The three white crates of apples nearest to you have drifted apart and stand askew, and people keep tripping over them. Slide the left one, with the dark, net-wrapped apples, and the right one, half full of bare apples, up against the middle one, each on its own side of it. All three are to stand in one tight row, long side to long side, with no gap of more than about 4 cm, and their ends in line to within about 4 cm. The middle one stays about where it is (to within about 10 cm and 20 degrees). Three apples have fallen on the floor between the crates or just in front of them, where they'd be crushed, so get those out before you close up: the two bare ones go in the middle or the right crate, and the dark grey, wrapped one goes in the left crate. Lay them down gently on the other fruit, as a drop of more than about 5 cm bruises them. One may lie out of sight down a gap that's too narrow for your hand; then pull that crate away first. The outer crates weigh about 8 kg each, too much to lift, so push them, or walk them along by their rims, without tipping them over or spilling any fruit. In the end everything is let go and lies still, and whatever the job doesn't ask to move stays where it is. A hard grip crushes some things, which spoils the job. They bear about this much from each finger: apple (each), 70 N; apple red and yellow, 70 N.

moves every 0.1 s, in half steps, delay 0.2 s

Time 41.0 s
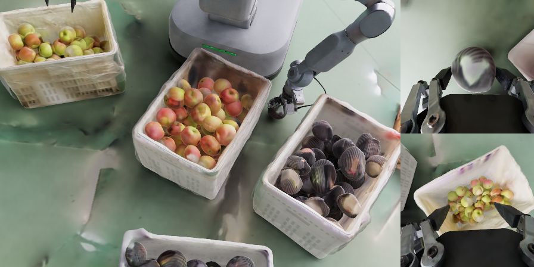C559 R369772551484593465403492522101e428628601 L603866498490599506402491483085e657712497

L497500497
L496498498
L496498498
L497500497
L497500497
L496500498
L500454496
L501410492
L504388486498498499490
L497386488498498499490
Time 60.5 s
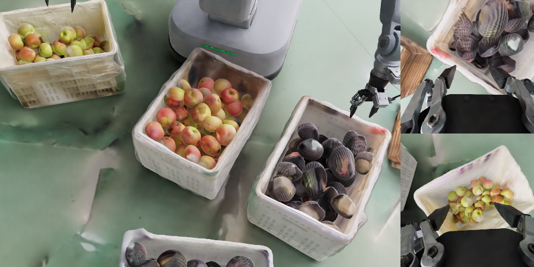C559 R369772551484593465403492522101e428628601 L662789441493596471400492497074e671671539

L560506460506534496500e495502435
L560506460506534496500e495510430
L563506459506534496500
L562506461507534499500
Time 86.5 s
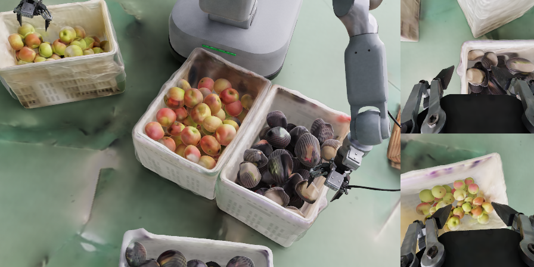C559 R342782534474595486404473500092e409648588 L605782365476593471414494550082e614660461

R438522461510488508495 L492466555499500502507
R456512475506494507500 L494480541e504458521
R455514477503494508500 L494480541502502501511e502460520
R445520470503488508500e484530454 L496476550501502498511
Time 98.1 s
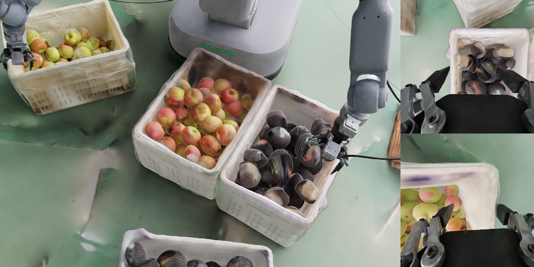C559 R327812505476596489410474465085e402681550 L603772383476593472414494551101e617642472

R569526507505496483500
R598536509507494477500
R575526501505494483500
R612536502508492475500e501486498
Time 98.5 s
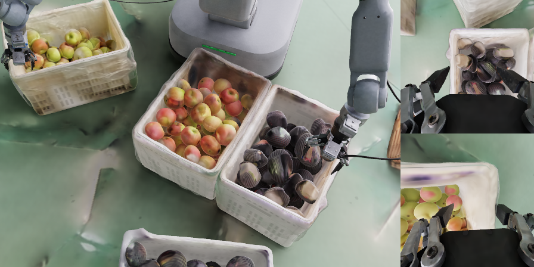C559 R324811505474596489410472466084e402681550 L603772383476593472414494551101e617642472

R582524496503494482500
R613532500506492474500e501484498
R598526494505492478500e502488496
R593522489504494480500
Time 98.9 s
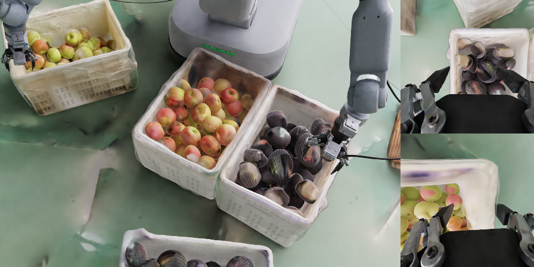C559 R328812506478597491410476463084e403680550 L603772383476593472414494551101e617642472

R627532493507492473500e503478499
R599522481504492480500
R599526496507492479500e502488496
R604522485505490478500e502486494
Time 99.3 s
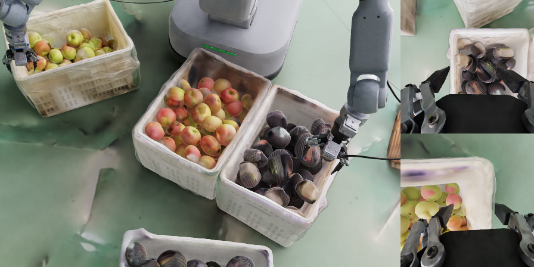C559 R330812505479597491410478463084e403680549 L603772383476593472414494551101e617642472

R608524480504490476500e503486493
R613522480503490477500e502484494
R604518479502490479500
R608524491505490478500e503484497
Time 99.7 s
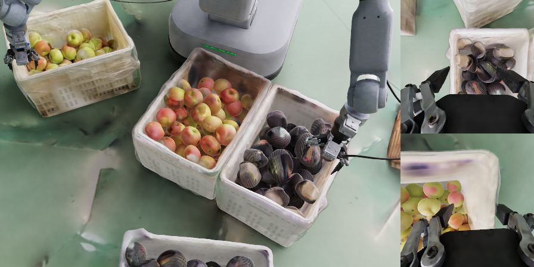C559 R332811504481598492410480461085e403679549 L603772383476593472414494551101e617642472

R596516484504492480500
R629524483505490472500e505480493
R603516478503490477500
R638524476506488470500e505480489
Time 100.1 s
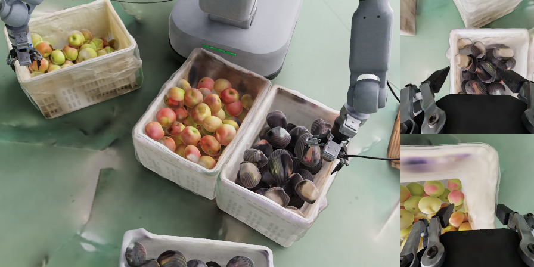C559 R331810504480598493411479460084e403678549 L603772383476593472414494551101e617642472

R607514471503490477500
R642522473504488469500e505480487
R610514466501490477500
R620518479503490473500e505486489
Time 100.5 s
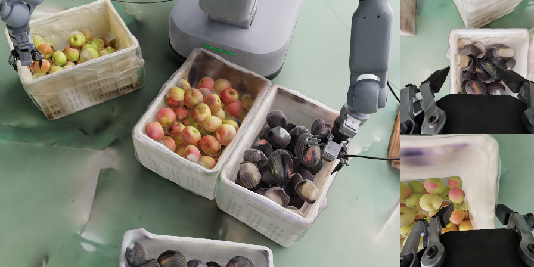C559 R337810503484598494411483457085e403677549 L603772383476593472414494551101e617642472

R604512470501490477500
R587516489504492480500e505494489
R579514492503494482500
R594516494505492478500e505490489
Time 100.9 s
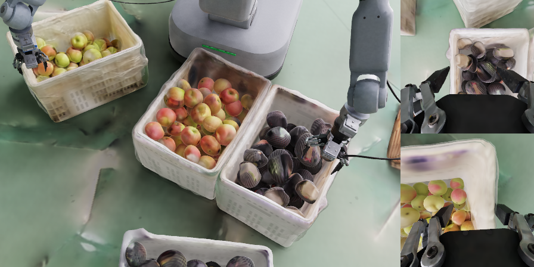C559 R342810501488599494412487455085e404676548 L603772383476593472414494551101e617642472

R583512489503492482500
R594516492507492479500e506488485
R582512485503492482500e507490483
R584512486503492482500
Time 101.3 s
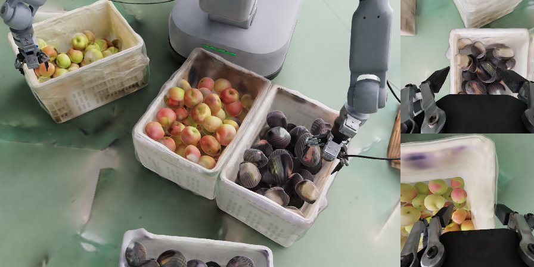C559 R345810501490599496412489454084e404675548 L603772383476593472414494551101e617642472

R628518480505490474500e507484483
R591510473501492481500
R623514471504490476500e508484482
R594510468500490480500
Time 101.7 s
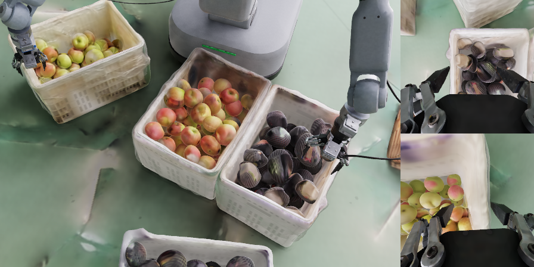C559 R345810502490599498412490454084e404676548 L603772383476593472414494551101e617642472

R633516463503488473500e509482480
R608510461499490478500e509484478
R647518449499486471500e510480476
R598510459499490482500
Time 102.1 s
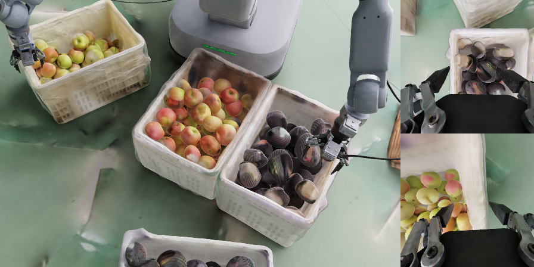C559 R344810504490600498412491454084e403676548 L603772383476593472414494551101e617642472

R500500500500500500500e505488487
R473492497
R500500500500500500500
R500500500
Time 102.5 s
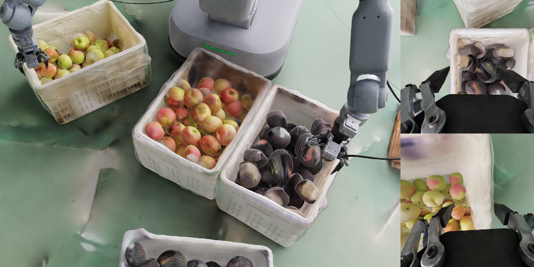C559 R343809503489599499412490454083e404675547 L603772383476593472414494551101e617642472

hold
R495500502
hold
hold
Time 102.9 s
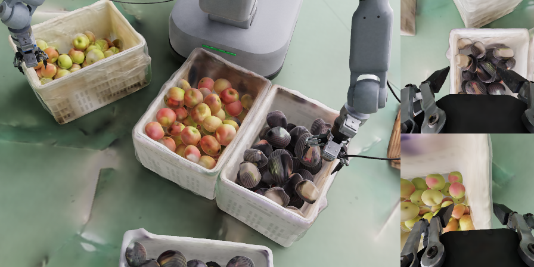C559 R343809503490599499412490454083e404676547 L603772383476593472414494551101e617642472

R512502477499498497500
R527504451498492495500
R536504430495490491500
R535504432495490491500
R536504465498494495500
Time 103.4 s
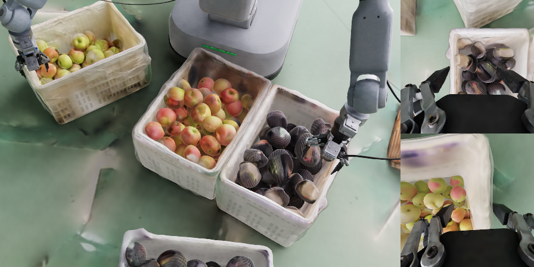C559 R348810496494600497414493450083e405677544 L603772383476593472414494551101e617642472

R544504488
R547506507502498494500
R546508515504498491500
R547510518507498490500
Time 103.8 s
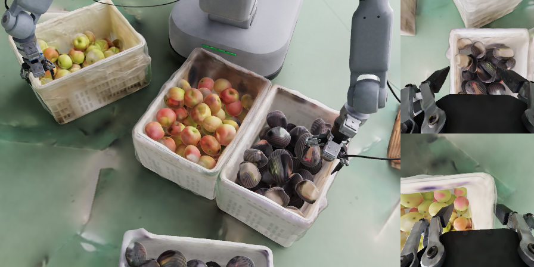C559 R354811491495600495415494448084e406676542 L603772383476593472414494551101e617642472

R553514523507498488500
R557518530510500487500
R556516526507500488500
R581520534511500483500e499492508
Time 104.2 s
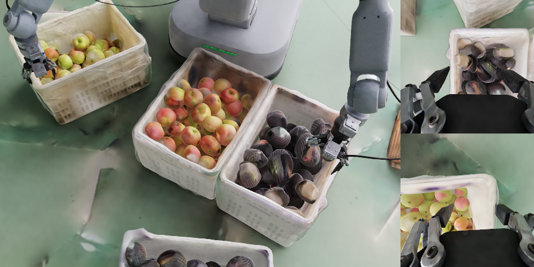C559 R352810490494600494415492447084e406676542 L603772383476593472414494551101e617642472

R566518523509498484500
R594522533513498479500e500492506
R582520528510498482500e498494506
R577520519507498483500
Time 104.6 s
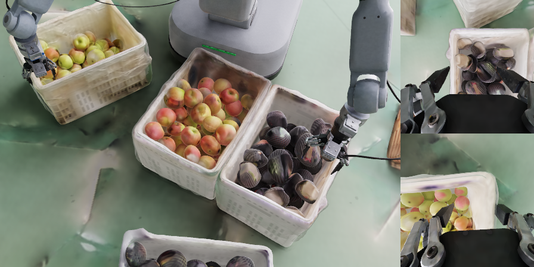C559 R354810492496600497415495448084e406676542 L603772383476593472414494551101e617642472

R581520530510498482500
R571516521509496484500
R596518530511496479500e502488501
R578512516509496484500
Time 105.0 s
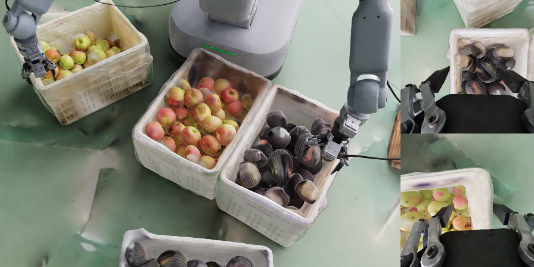C559 R356810492497600497415496447084e406676542 L603772383476593472414494551101e617642472

R562514524510498487500
R560512523508498486500
R561512530511498485500
R560510523510496487500
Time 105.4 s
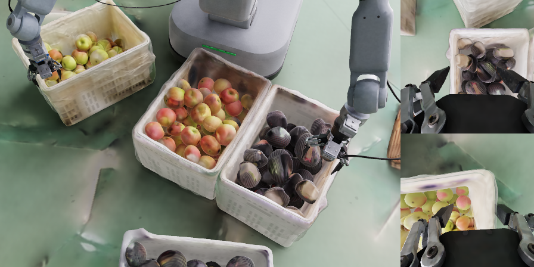C559 R361810490500600498416498446085e406675542 L603772383476593472414494551101e617642472

R567510531513496486500
R564506518510496487500
R556506526510498487500
R554504521509498489500e503492497
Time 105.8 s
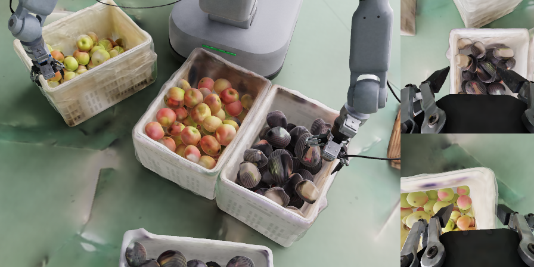C559 R364810490501600499417501444085e406675541 L603772383476593472414494551101e617642472

R559502520510496487500e503490497
R565502516508496486500e504490495
R609502531516494478500e504480495
R578500507509494484500
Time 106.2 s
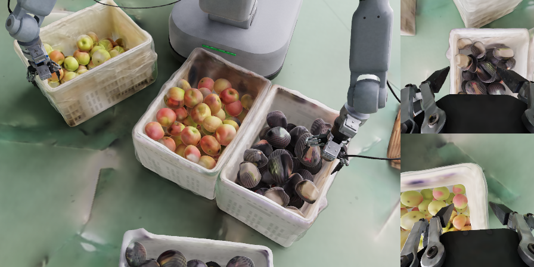C559 R364810491502600500417502444084e406675541 L603772383476593472414494551101e617642472

R603500519513492479500e505482493
R582498500509492484500
R619496507514490478500e509478489
R591496491505492483500
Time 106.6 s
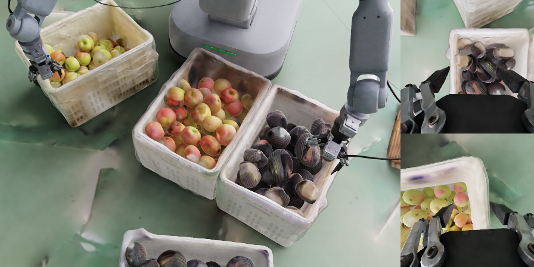C559 R365810492502600503417504444084e407675540 L603772383476593472414494551101e617642472

R632494497510488476500e510476487
R610492481506488481500e511480485
R598492483505490483500
R562504502504496484500
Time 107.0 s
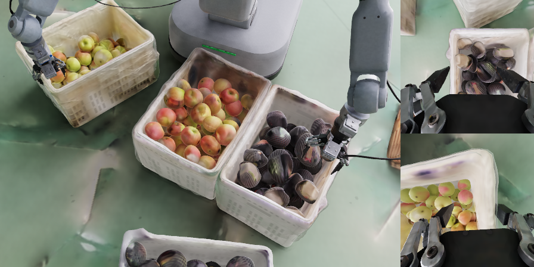C559 R370808490504600505419506442086e407674540 L603772383476593472414494551101e617642472

R569504505505496483500
R562502502504496486500
R554502505505496489500
R552504507505496489500
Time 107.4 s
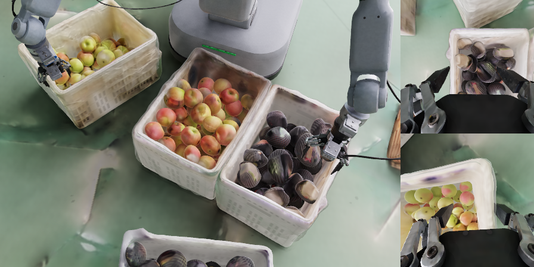C559 R372808489506600505420508441086e408672539 L603772383476593472414494551101e617642472

R549504508505496489500
R532502496501498492507
R519500486500498494500
R509498480498498495500
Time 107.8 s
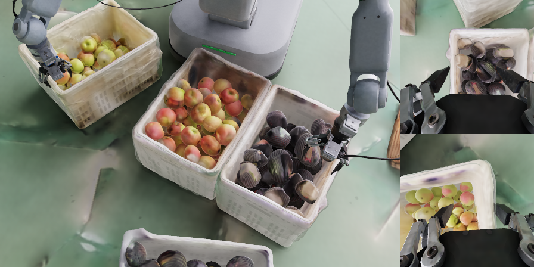C559 R373808489506600505420508440086e408672538 L603772383476593472414494551101e617642472

R501498477496498498500
R491496481497500503500
R488496482
R490496483497500503514
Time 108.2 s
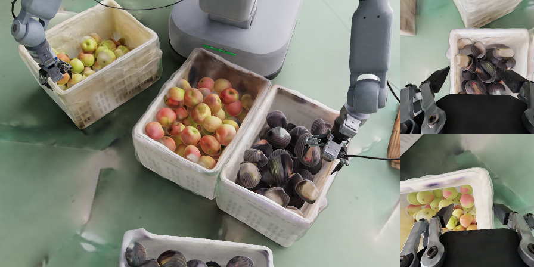C559 R374807486508600504421509439083e408673537 L603772383476593472414494551101e617642472

R492498484
R494496482497500503496
R493496482497500503489
R495496487499500502490
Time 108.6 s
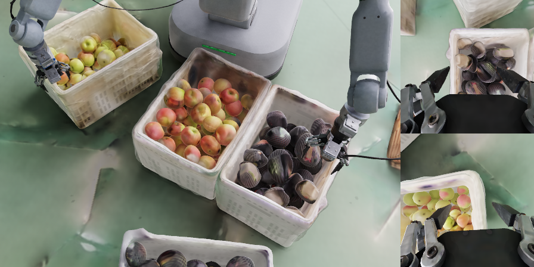C559 R371807483506600503421506439093e409673536 L603772383476593472414494551101e617642472

R497498492
R502500496
hold
R504500495
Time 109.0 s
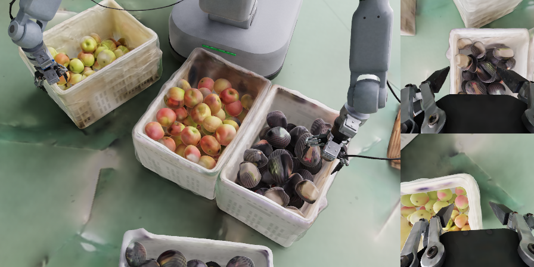C559 R371807482505600502421505439083e409672536 L603772383476593472414494551101e617642472

R500500500
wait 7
R510454508
R517410516
R509404515497488503500
R498428521496474505500
R489462532497468507500
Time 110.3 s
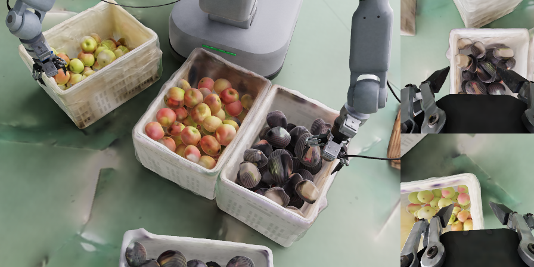C559 R371793484503600502423504437083e409664542 L603772383476593472414494551101e617642472

R483480534496466509500
R487494536496464509500
R485498535496464509500
R488500534498464510494
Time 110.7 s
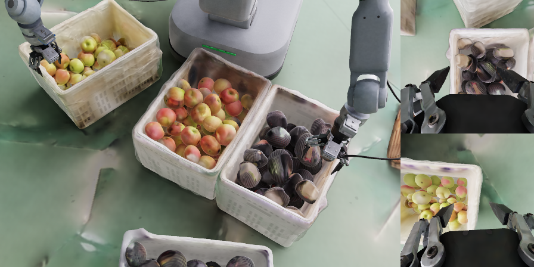C559 R367788491496600499441497419083e408656550 L603772383476593472414494551101e617642472

R485502535498464510494
R486504533498464510494e495490537
R484504537500464511500
R484504537501464509500
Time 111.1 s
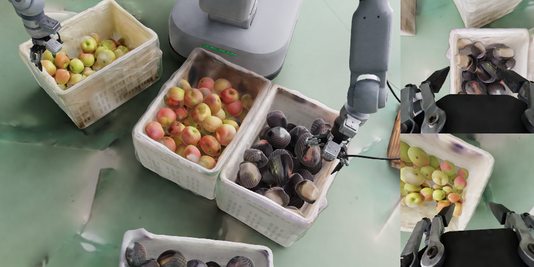C559 R363788498488599496465492407077e408653556 L603772383476593472414494551101e617642472

R482504538501464509500
R480506543501466509500
R480506543501464507500
R476504546502464505500
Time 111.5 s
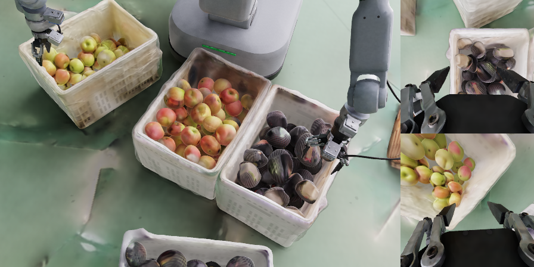C559 R358789506483598492492491401076e407651563 L603772383476593472414494551101e617642472

R472504551501464507500
R470504557502464505500
R470506561503464503500
R463504562504468502500
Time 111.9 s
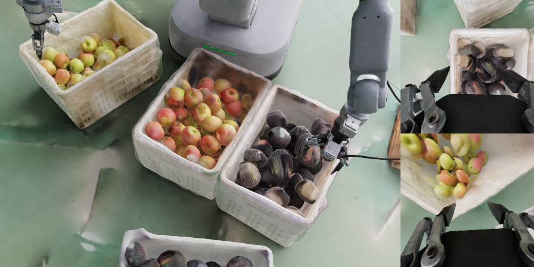C559 R352790516481597488521493402076e407650569 L603772383476593472414494551101e617642472

R462504564503470499500
R468500545500480500500
R467500547500480500500
R466502551501472498500
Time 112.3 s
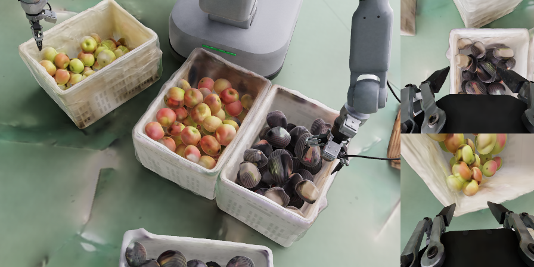C559 R346792528483598487541495409076e406652574 L603772383476593472414494551101e617642472

R465504552501480498500
R466512549500482500500
R466522549500480500500e491522490
R472522545500486500500e491518479
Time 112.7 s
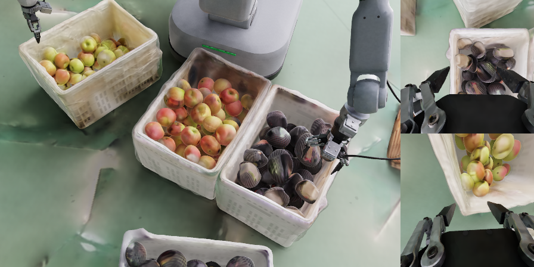C559 R340793537487598484557494418076e405655577 L603772383476593472414494551101e617642472

R482532527502494501500
R491538507
R500540500
R498526499e495514481
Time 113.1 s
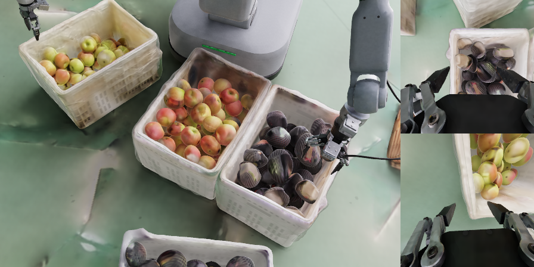C559 R337800543489598484562494422076e403660575 L603772383476593472414494551101e617642472

R497520497e497510475
R496518498
R499518497
R500516496
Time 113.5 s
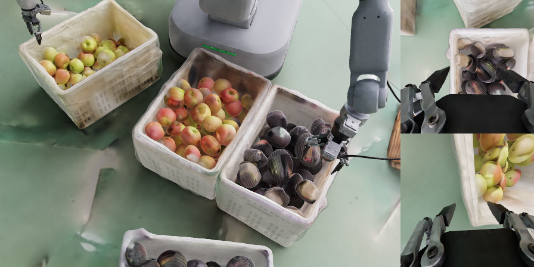C559 R336805544489598484562494422076e402664573 L603772383476593472414494551101e617642472

R499514497
R499514497e498508484
R499514497e500508480
R499508497
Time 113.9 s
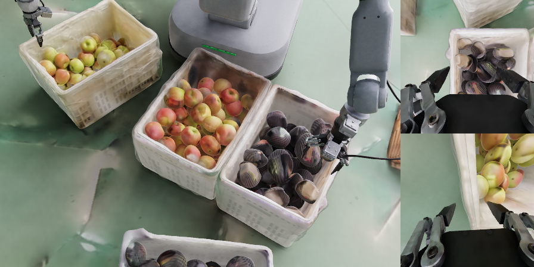C559 R336808543489598483562494421076e401666572 L603772383476593472414494551101e617642472

R499502497
R499498493
R499498493
R499498493
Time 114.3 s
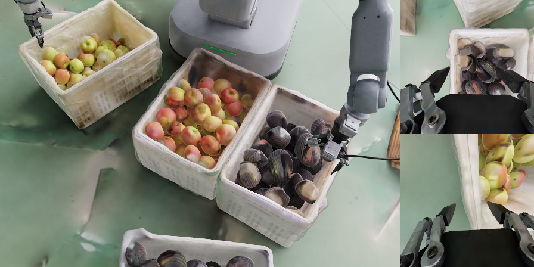C559 R336809544489598484562494422076e401667571 L603772383476593472414494551101e617642472

R500498496
hold
hold
hold
hold
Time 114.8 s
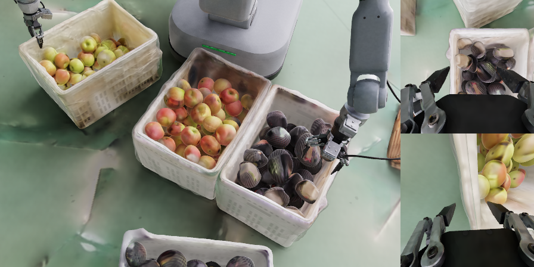C559 R336809543489598483562494422076e401666570 L603772383476593472414494551101e617642472

R516500483
R528500464
R527498457498498499500
R519496460494498498500
R512494466494500498500
R511492463494500498500
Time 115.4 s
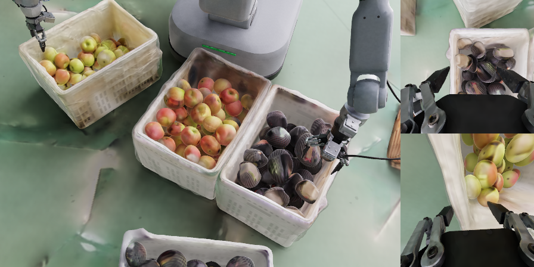C559 R340809537489598482562493422076e402665568 L603772383476593472414494551101e617642472

R515490454493498497500e503494482
R518488447489498495500e504494480
R521486444487498495500
R524484438487498495495
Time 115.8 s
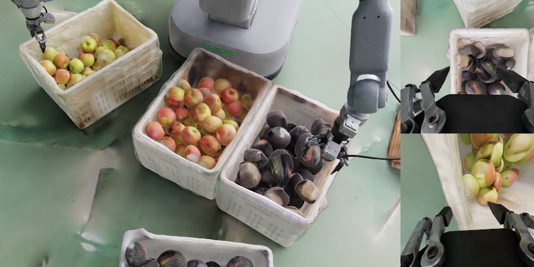C559 R340809536489598483562494422078e402665567 L603772383476593472414494551101e617642472

R524484432487496495495
R526482424486496492495
R528484418486494492505
R528484412485494494500
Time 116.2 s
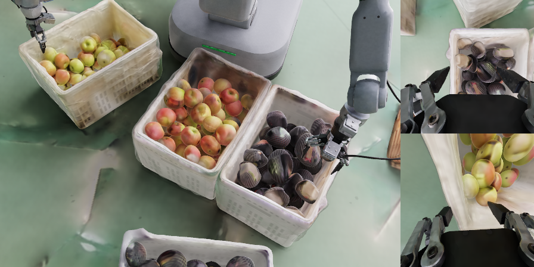C559 R340808536489598483562493422078e402664566 L603772383476593472414494551101e617642472

R531482407483492493500
R535482402483492495500e507490473
R540480395481490494500e508488471
R543480392479490493500
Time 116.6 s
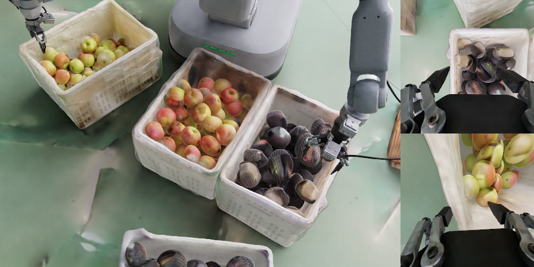C559 R341809536489598486564496423078e402665564 L603772383476593472414494551101e617642472

R550476365477488493500e509486463
R545476367480488491500e510488456
R551476363479488489500e509488458
R553478370480488491500
